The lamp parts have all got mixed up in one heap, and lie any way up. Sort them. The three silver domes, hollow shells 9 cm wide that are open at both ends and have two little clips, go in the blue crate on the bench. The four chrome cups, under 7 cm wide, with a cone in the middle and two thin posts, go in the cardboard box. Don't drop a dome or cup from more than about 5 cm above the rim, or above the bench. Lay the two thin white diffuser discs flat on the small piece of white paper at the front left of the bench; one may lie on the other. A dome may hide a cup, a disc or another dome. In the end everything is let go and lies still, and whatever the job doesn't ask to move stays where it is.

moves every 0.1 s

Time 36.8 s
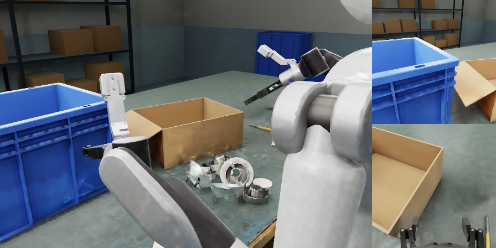C520 R559584545432559542554502584070e666574477 L452579426461525589592499540069e532605333

R502500496500496500500 L504500501497503500500
R504499491500492500500 L509500501495506501500
R510501487501486500500 L515498502490511502500
R512501481501481500500e534457498 L521499503486515502500
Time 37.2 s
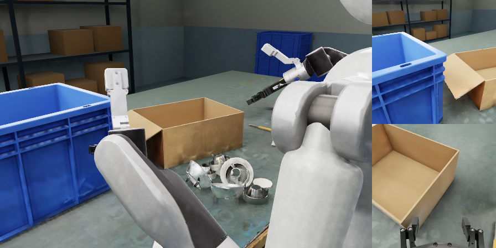C520 R560583540423557530538503593070e672567477 L457579427472535590596503529069e525601328

R518504480501480499500e529457497 L522497503485517503500
R519503480501478499500 L523498503484517503500
R517504479500478499500 L523498503483517504500
R516501479500478499500 L524498503484518504500
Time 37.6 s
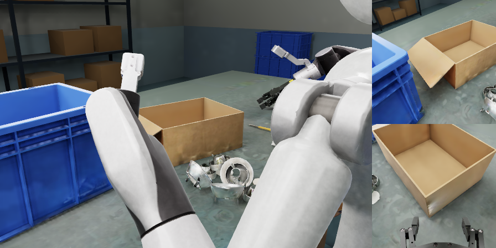C520 R565583531418556506509502600070e680555476 L467578429491552585599509505069e508590321

R514498479501478500500 L523498503484518503500
R513496479501478501500 L522498502483517503500e454440492
R513496478501478502500 L521497502483517504500e457435496
R512496479501478502500 L518499500483517505500
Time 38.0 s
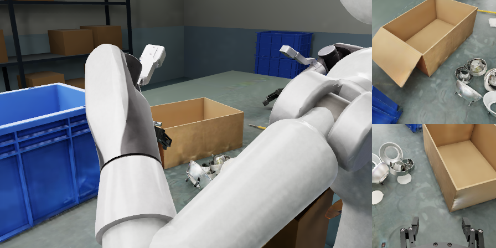C520 R572583519421556475470501595070e678553478 L479579430513573567596509472069e489566319

R510497481500480501500 L520497502484517504500
R507496483500482502500 L520495503485517504500
R505496488501487502500 L519493504487515503500e479452524
R509496495502491500500e501462506 L515493504488513503500
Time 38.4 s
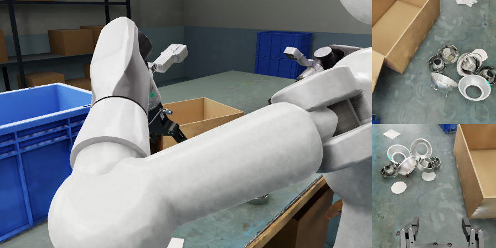C520 R574583512427554458450501587070e675549481 L488579431525584548587503451069e479550327

R506494500502496500500e500476503 L507494502491509503500
R503493503 L505493502495507503500
R501495503 L503496502498503502500
L501498501
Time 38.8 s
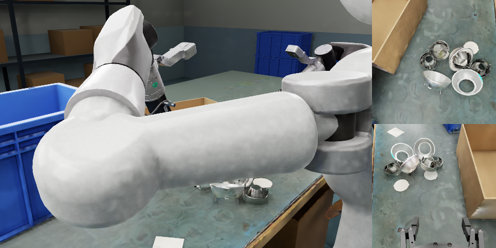C520 R576582512429555456447500585070e675543482 L491577431526589537582500442069e476538332

hold
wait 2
L510504500497502502500
L520507499495504504500
L538511498492507508487
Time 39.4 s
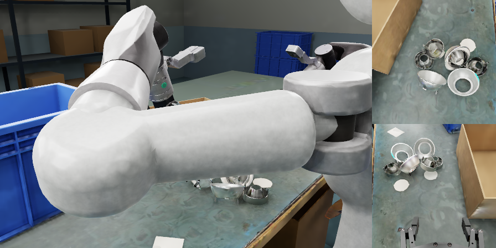C520 R576582512429555456447500585070e675543482 L497580431523592531580500440067e476535336

L549515497489509511487
L559517497487512513470
L559517497487512514477
L552518494486510517485e534399563
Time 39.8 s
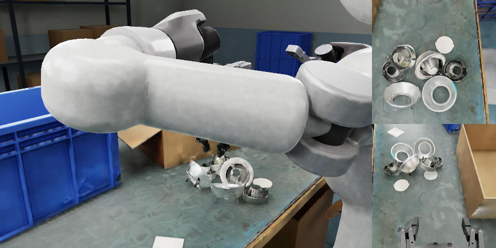C520 R576582512429555456447500585070e675543482 L519586431516597515571499429036e477518351

L551520492485510519500e546410573
L536516492488507517500e544434561
L523512494492506513500e536459544
L508505499497504506500
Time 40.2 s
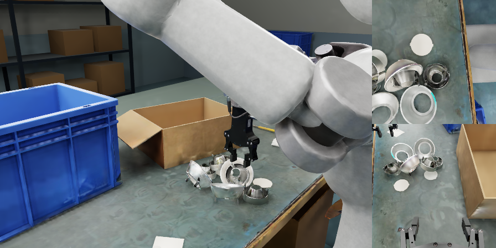C520 R576582512429555456447500585070e675543482 L532591429500600500564500423034e489496371

hold
hold
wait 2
L501511500
L501522500
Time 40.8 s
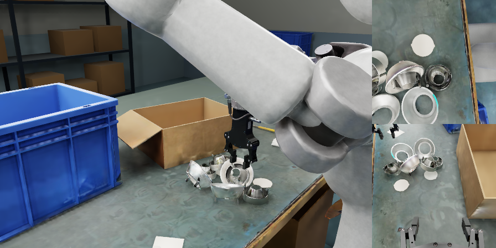C520 R576582512429555456447500585070e675543482 L532592430499600501564501423034e490496372

L502533498
L502537498e504506517
L502535497e508500516
L498528497
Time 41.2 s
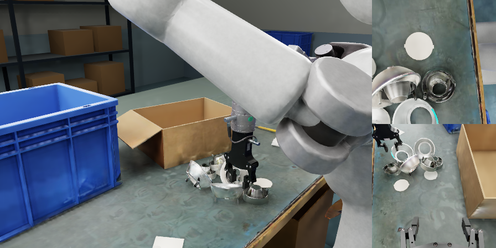C520 R576582512429555456447500585070e675543482 L533606430500600501564501423034e490500378

L499520498
L501515498e508496509
L501507500500500500466e509492506
L498501500500500501466
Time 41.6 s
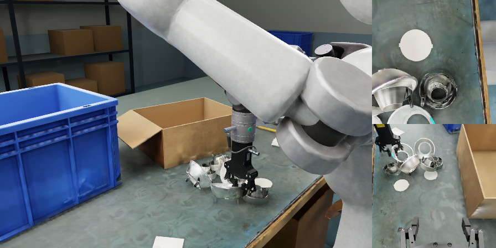C520 R576582512429555456447500585070e675543482 L533612430500600500564500423021e492500382

L499500500500499500479
hold
hold
hold
L499498500
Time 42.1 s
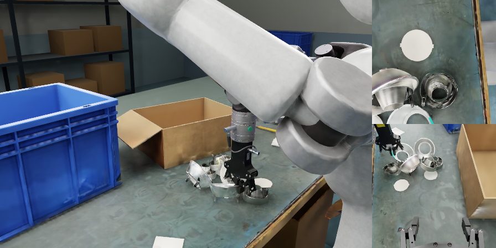C520 R576582512429555456447500585070e675543482 L533612430500600500564500423005e492499382

L499495500
L499489500e509485496
L500485501e511481495
L499483500
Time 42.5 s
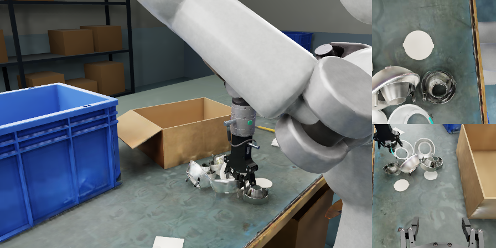C520 R576582512429555456447500585070e675543482 L533607430500600500564500423005e495494380

L500482500
L500477500
L500474501e511480486
L500484502e510485492
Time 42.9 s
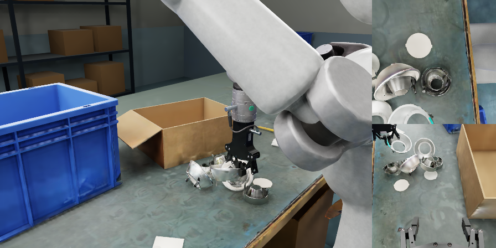C520 R576582512429555456447500585070e675543482 L533599430500600500564500423005e497489376

L498495501
hold
hold
hold
R497502493503497499500 L497490501501499499496
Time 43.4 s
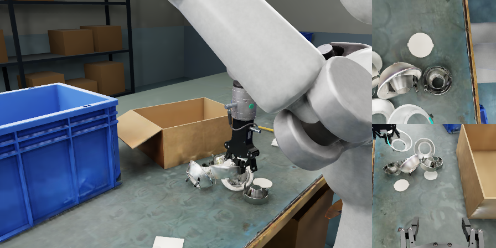C520 R576582512429555456447499585070e675543482 L533598430500600500564500423004e498487374

R494504486505494498500 L494480501501497498496
R488505473509489496500 L485463505503495496496
R483507464513485494500 L478451507504494494496e496489459
R480506458514482494500 L470445510506493493496
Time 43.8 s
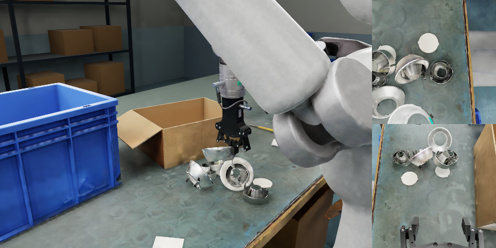C520 R572585501441567454433492574070e673543483 L526582430507600503569497427004e497484362

R479507457515482493500 L466445511507494492496
R479507455515482493493 L461448512508492493496
R479506454515481494493 L457451512509491495496e484515467
R480507455515481493491 L453455513512489496496e479522467
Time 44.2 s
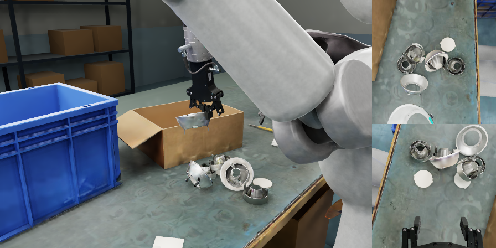C520 R564589483460582459416486552064e665543487 L510562434514598515576499435004e494485348

R480507455515481493494e468488516 L454458514515487495496
R480506456515481494492 L449463513514486497496
R479506457516481494494 L446465513513484498496
R480507456516481493494 L443471512511483499496e489517490
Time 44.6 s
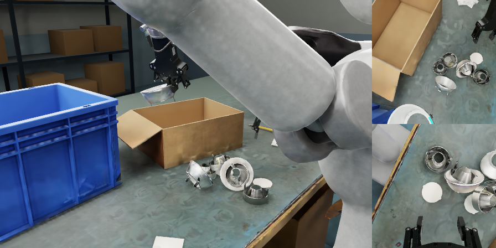C520 R557592466479593470404486526055e649538493 L488547439511592536588508453004e490491339

R480506455516481493500 L441474512509483500496e489515498
R480506456516481493500 L442481513505482499496
R481507456516480493500e430464495 L440484513501481500496
R483507461514482493500 L439492514498481499496
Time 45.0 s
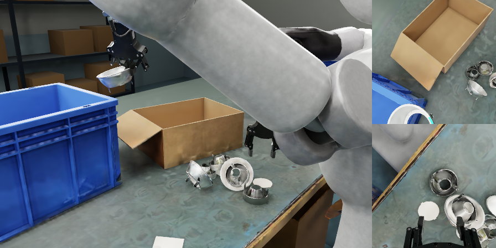C520 R550595448494599488400494498053e624526493 L463538444501590544597510478004e488493344

R484506466513485494500 L438497514497481499496
R488505476509489496500e456473482 L438506513495482498496
R492503484507492497500e471474483 L439512513495484498496
R495500495504497499500 L443526513495486498496
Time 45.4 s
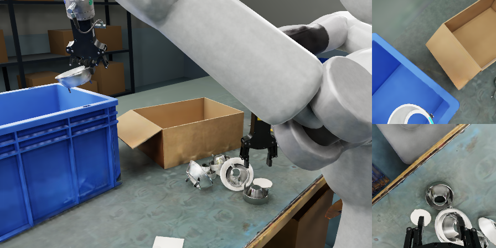C520 R546597440500600499401500483053e608516487 L438541449494592538600506502004e488495362

R498500497 L448536512496488497496
Re500484494 L463545508497491496496
Re500479492 L475547505498492496496
R499498503 L488537502499494497496
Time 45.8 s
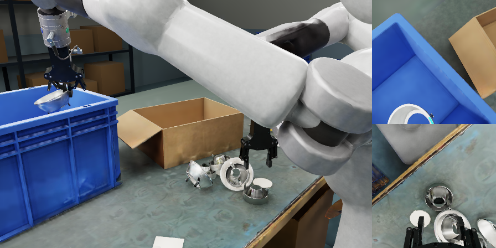C520 R546597439500600499401500484053e607511485 L424557451494594534599502514004e486506378

L495526501499496498496
Re499490495 L500511501500498498534e495509499
Re499490495 L499504500500499499534e496506498
L502500502501500499526
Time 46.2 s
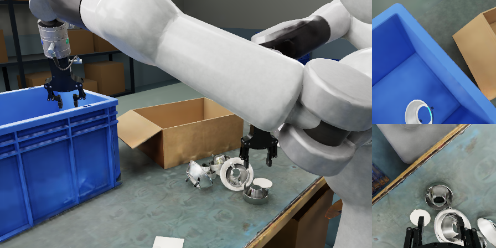C520 R546597439500600499401500484053e607509484 L423561452494594534599500517030e485509379

L499501500500500500507
hold
hold
hold
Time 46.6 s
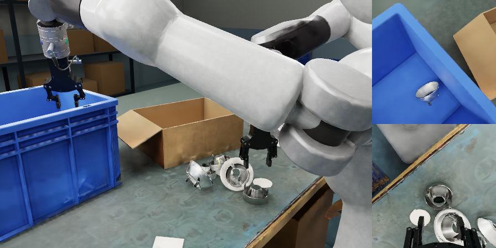C520 R546597439500600500401500483053e607508483 L423561452494594534599500517037e485510379

hold
hold
hold
hold
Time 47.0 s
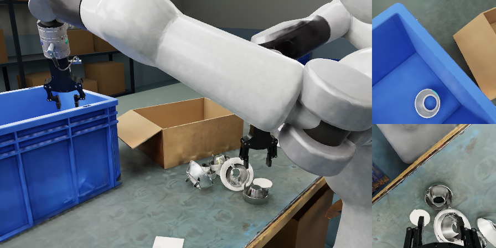C520 R546597439500600500401500483053e607508483 L423561452494594534599500517037e485510379

hold
hold
hold
R500510500
R501520500
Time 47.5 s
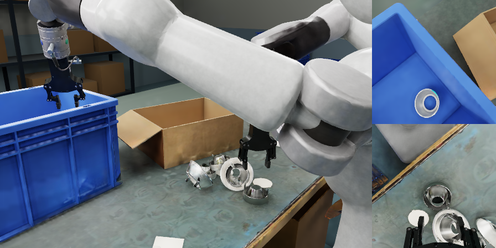C520 R545599439499600500401499483053e607509483 L423561452494594534599500517037e485510379

R503529499e491502497
R503533499e489503496
R503528501
R503525499
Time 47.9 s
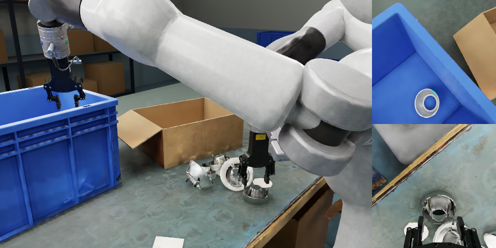C520 R545611439500600500401500483053e603511483 L423561452494594534599500517037e485510379

R502519499
R502514499
R501508500500500500460
R501504500500500500460
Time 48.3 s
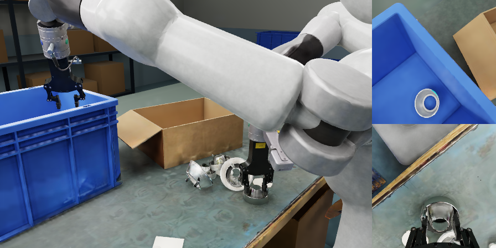C520 R546615439500600500401500483037e602513483 L423561452494594534599500517037e485510379

R500501500500500500460e498497498
R500501499500500500469e498497498
R501501499500500500469
R501501500500500500469
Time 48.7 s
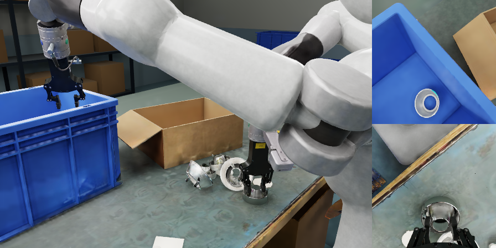C520 R546615439500600500401500483032e602512483 L423561452494594534599500517037e485510379

R501493500
R501485499
R499468500
R498456500
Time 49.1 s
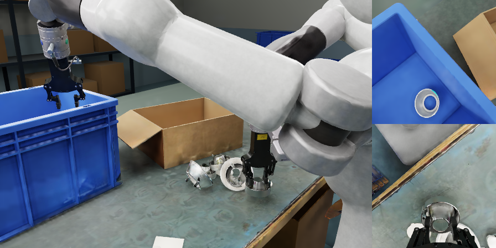C520 R547607439501600500401501483032e604509482 L423561452494594534599500517037e485510379

R496470501
R497490502e503490496
Re500495497
hold
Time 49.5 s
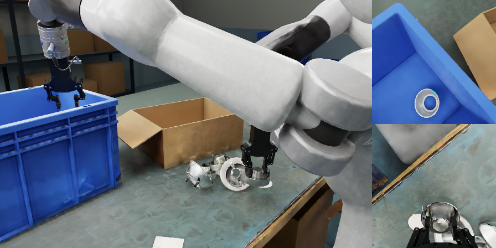C520 R546602439500600500401500483032e606505481 L423561452494594534599500517037e485510379

hold
hold
R496489501499503500490
R491479502498507501490
R482465515497513503490
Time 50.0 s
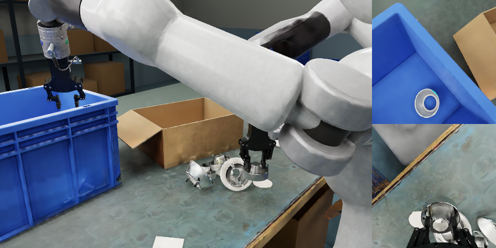C520 R544596440500600498400500490032e608503481 L423561452494594534599500517037e485510379

R478456527496518503490e517482495
R476456543495521504490e519482496
R478460554496521504490
R481467560496522504490
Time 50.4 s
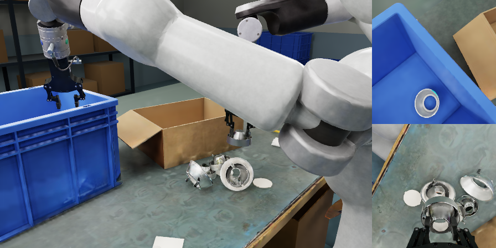C520 R535580457494599491402496519032e614498480 L423561452494594534599500517037e485509379

R483472561495522504490
R486479563494522503490 L509493500499502501500
R487484565494522503490e499501500 L517486501498504502500
R490491566495522503490e495502500 L533477503496508503500
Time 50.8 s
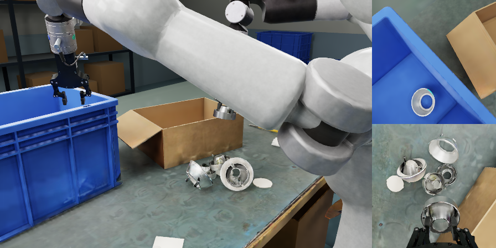C520 R529572480487598486411495546032e616500482 L427559452494595532599501513037e485507377

R491492569497522504490 L546475504494511504500
R494499566495521504490 L557481506493513504500
R496506566495522504490 L561489506492513504500
R500517564495522504490 L564500507491514504500
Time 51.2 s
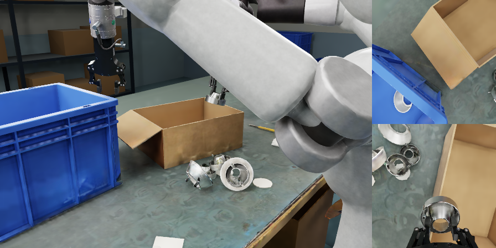C520 R525570511475596487433492574032e612506484 L452553455494598521600507494037e491495373

R503525562494521503490 L564507507491515504500
R509536549493519501490 L562518507491515503500
R512543534493516500490 L560524507491515503500
R511536517495511499490 L557533505491515503500
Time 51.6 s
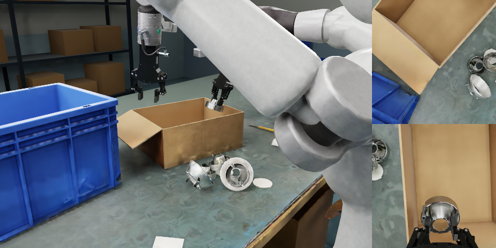C520 R527583529469594486453498588032e608517487 L477561459493599510595510471037e495491376

R510527508497508499490 L554539505491515504500
R505513501498504500525 L549546504491514504500e514503526
R503505500498501500525 L547549504491514504500e517505531
R501501499499500500521 L536547502491512505500
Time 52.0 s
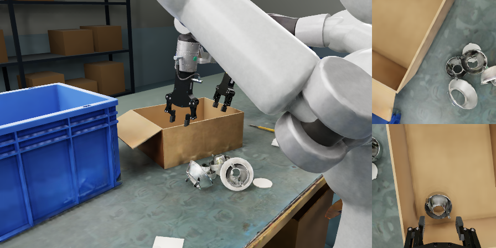C520 R529587531469594486458500591050e610519489 L495576461489599501588510454037e499493385

R500502499500500500506 L532544501492511503500
R500502499 L522532501494507502500
L514522500496505501500
L505510501e507499506
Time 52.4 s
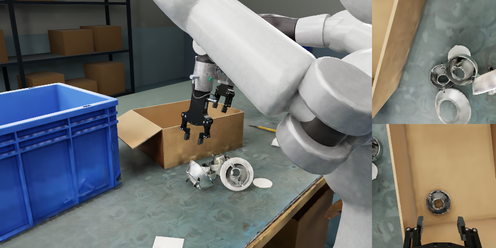C520 R529588530469594486458500591055e610519489 L505591462486599494582508443037e503498394

L501503500e505496502
L497498500
L498499500
L498500500
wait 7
L498511499
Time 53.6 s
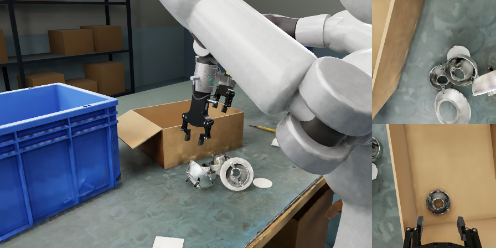C520 R529588530469594486458500591055e610519489 L504591462485599494581509442037e503498395

L496522498
L497532495
L497536495
L498534495
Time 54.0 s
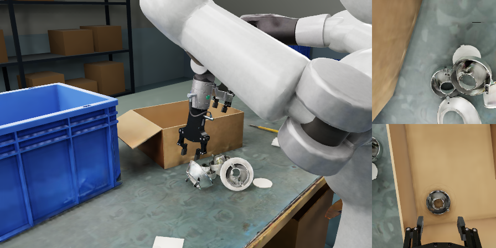C520 R529588530469594486458500591055e610519489 L502604462484599494581510442037e499505396

L499530496e497513505
L499521497e501506504
L497513498
L499506499500500500463
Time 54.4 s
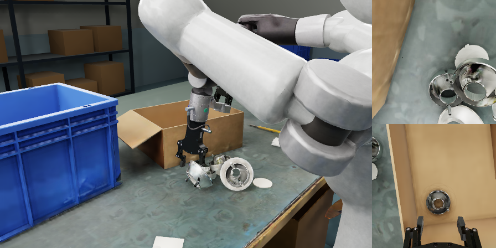C520 R529588530469594486458500591055e610519489 L501611461485599494581509443030e499509398

L501503499500500500463
L501501499500500500476
L501500499500500499495
hold
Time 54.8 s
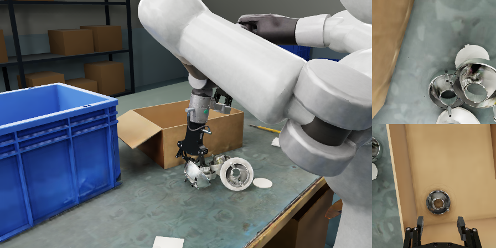C520 R529588530469594486458500591055e610519489 L501611461485599494581509442005e499509398

hold
L501492499
L501484500
L499468501
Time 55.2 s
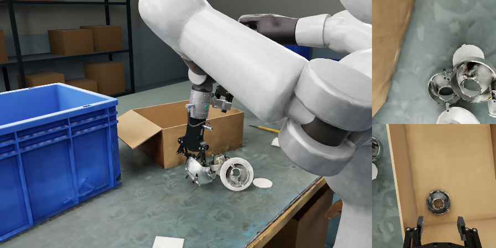C520 R529588530469594486458500591055e610519489 L502607460486599494581508443005e499506397

L499457500
L499471502
L499491501
hold
